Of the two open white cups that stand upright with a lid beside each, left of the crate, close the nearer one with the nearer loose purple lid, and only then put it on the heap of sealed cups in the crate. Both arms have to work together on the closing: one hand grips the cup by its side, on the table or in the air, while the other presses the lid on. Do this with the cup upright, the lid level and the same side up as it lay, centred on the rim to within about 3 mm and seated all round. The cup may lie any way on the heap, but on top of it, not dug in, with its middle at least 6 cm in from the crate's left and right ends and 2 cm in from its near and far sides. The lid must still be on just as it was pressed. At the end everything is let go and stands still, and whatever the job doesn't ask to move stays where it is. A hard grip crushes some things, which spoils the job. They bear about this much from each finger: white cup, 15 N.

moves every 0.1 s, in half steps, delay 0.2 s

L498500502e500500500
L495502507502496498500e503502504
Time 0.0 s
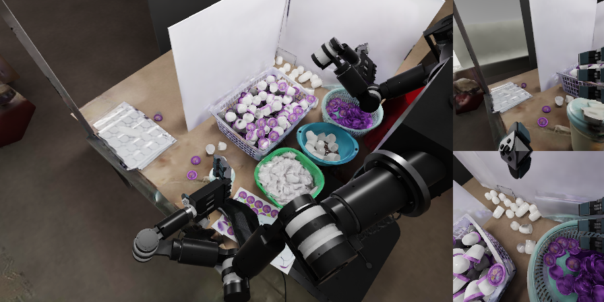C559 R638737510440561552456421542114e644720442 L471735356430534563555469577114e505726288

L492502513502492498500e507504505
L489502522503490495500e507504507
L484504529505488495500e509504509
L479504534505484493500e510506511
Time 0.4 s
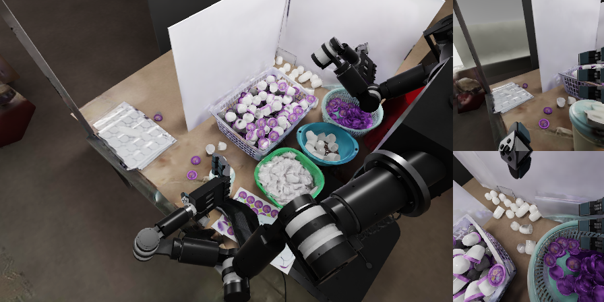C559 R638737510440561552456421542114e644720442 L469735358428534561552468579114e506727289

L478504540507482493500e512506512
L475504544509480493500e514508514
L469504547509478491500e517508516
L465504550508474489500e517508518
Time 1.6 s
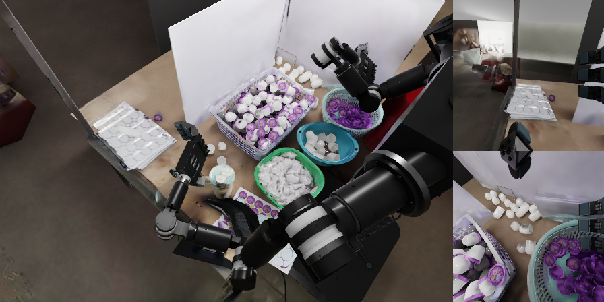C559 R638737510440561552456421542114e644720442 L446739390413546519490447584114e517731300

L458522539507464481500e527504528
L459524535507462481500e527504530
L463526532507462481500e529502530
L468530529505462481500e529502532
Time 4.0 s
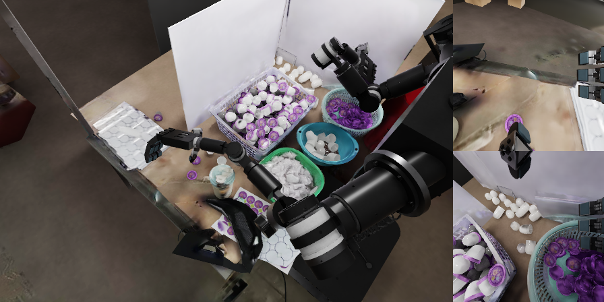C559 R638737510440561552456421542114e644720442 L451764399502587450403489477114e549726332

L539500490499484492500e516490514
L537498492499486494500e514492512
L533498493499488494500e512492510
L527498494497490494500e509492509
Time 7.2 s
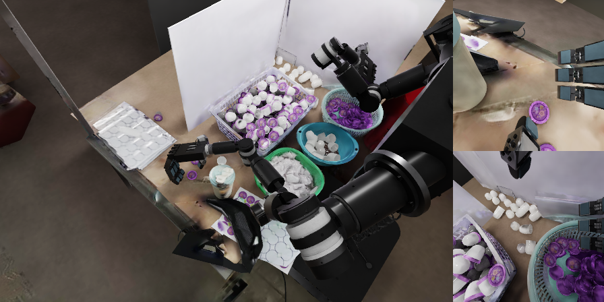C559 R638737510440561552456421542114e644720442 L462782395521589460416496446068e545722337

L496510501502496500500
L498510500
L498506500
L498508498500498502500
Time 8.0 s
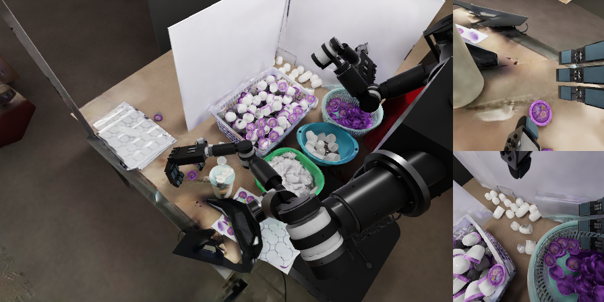C559 R638737510440561552456421542114e644720442 L461785395522590462417496444067e543721339

L498504500
L500504500
L500504498
L498506498500498502500
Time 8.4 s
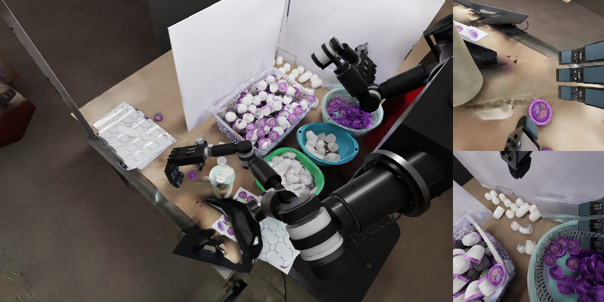C559 R638737510440561552456421542114e644720442 L460786395522590463418497443067e543720339

L498506500
L498504500
L498504498
L500504498502498500500
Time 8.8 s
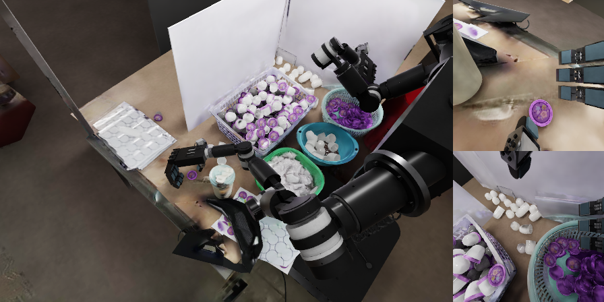C559 R638737510440561552456421542114e644720442 L460787395522590463418496442067e542720340

L500504500
hold
hold
hold
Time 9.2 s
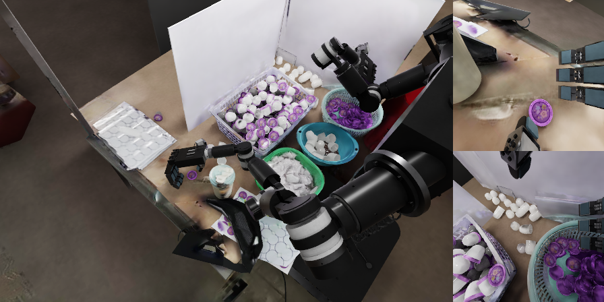C559 R638737510440561552456421542114e644720442 L460788395522591464419497442067e541720340

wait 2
L498508498
L496514499
L495514497
L498512498
L500508500
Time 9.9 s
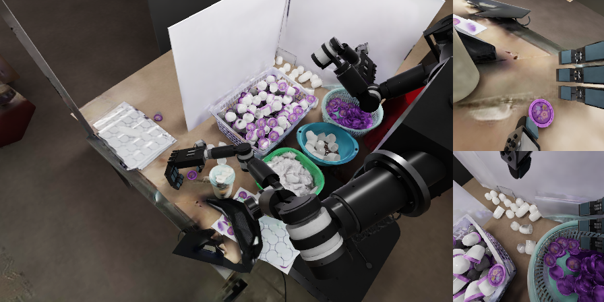C559 R638737510440561552456421542114e644720442 L459790395522591464419497441067e540719341

L500506500498500500495
L498508500500500500495
L498510500
L500510500
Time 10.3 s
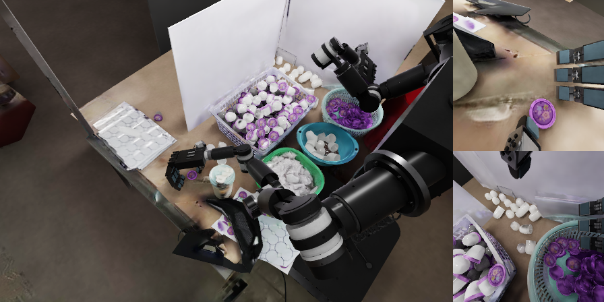C559 R638737510440561552456421542114e644720442 L459792394522591464419497441063e539718341

L500506500
L500504500
L500506500
L500508500
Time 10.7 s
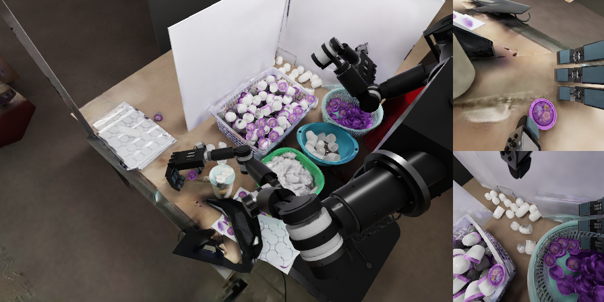C559 R638737510440561552456421542114e644720442 L459793394522591464419496441062e538718342

L500506500
L500506500
L500506502
L500506502
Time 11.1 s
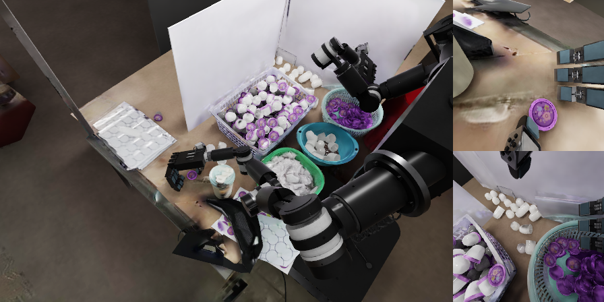C559 R638737510440561552456421542114e644720442 L459794394521591464419496441062e538717343

L500506502
L500504502
hold
hold
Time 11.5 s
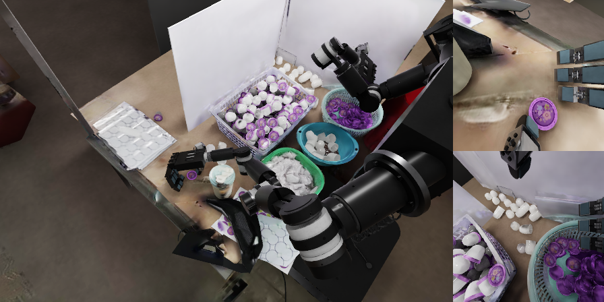C559 R638737510440561552456421542114e644720442 L459795394521591464419496441062e537716343

L502502502500500500495
L502504502500500500495
L502504500500500500495
L500504498500500500495
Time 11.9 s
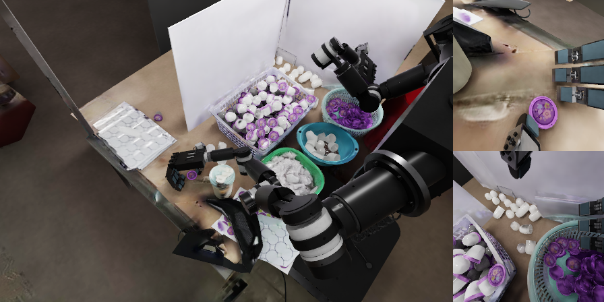C559 R638737510440561552456421542114e644720442 L459795395521591464419496441057e537716344

L500504498500500500496
L500502500500500500495
L502504498
L502504498498500500496
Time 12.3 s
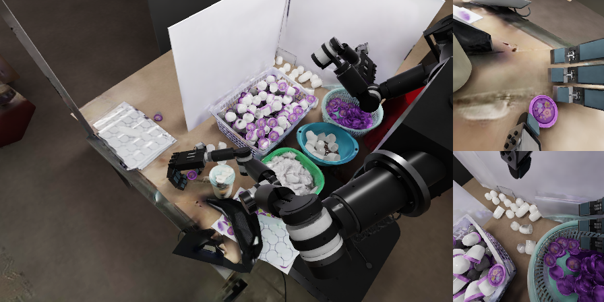C559 R638737510440561552456421542114e644720442 L459795395521591465419496441047e537716344

L500504498498500500495
hold
L502504498500500498495
L502504498500500498495
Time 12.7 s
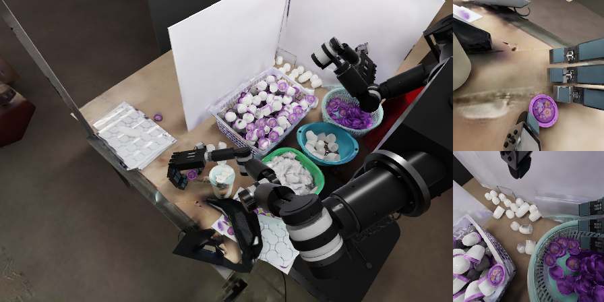C559 R638737510440561552456421542114e644720442 L459796396521591465419496441040e536715345

L501504496498500500495
L501504496498500500495
L502504498
L499502496
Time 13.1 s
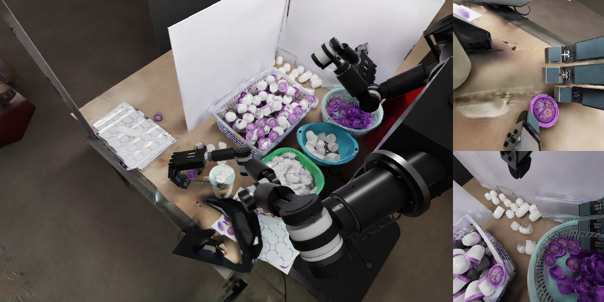C559 R638737510440561552456421542114e644720442 L459796396520592465419496441033e536714345

L499502496
L501504496
L501502496
L501502496
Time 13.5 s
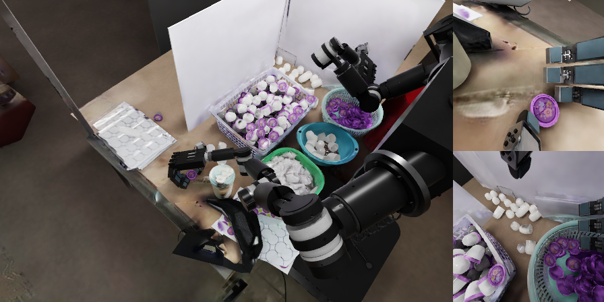C559 R638737510440561552456421542114e644720442 L459796396521591465419496441032e536714346

L501504496
L499502496
L501502496
L501502496
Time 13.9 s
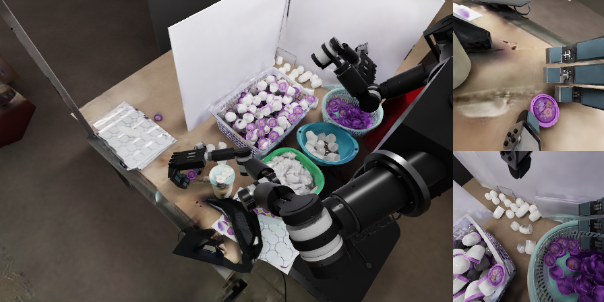C559 R638737510440561552456421542114e644720442 L459796396521591465419496441032e536714346

L501502496
L501504496
L501504496
L501502496
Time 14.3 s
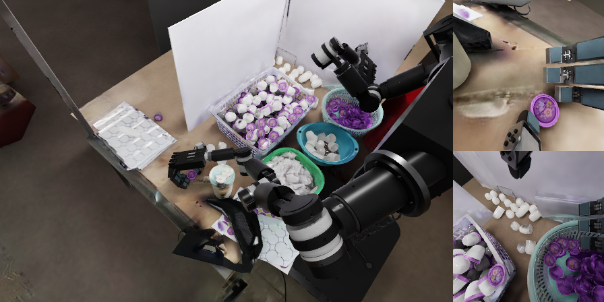C559 R638737510440561552456421542114e644720442 L459796396521591465419496441032e536714345

L501502496
L501502496
L501504496
L501496496
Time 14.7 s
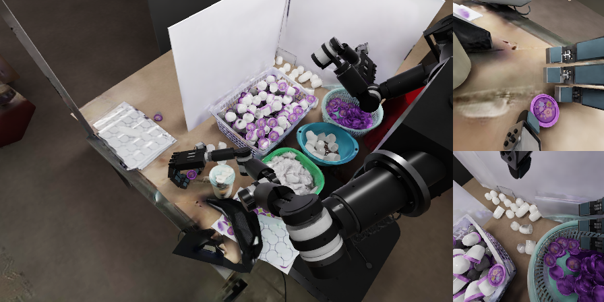C559 R638737510440561552456421542114e644720442 L459796396521591465419496441032e536715345

L501486496
L502484498
L500480500
L500476500
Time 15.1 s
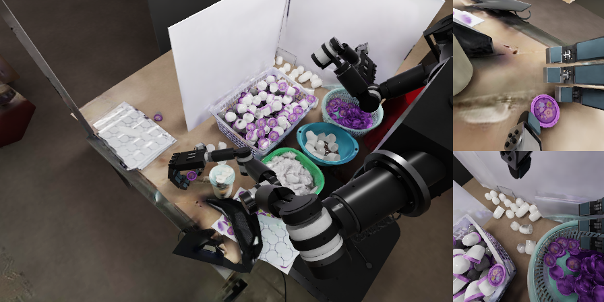C559 R638737510440561552456421542114e644720442 L459793394521591463419495441033e538717343

L502476500
L502478500
L502476500
L502474500
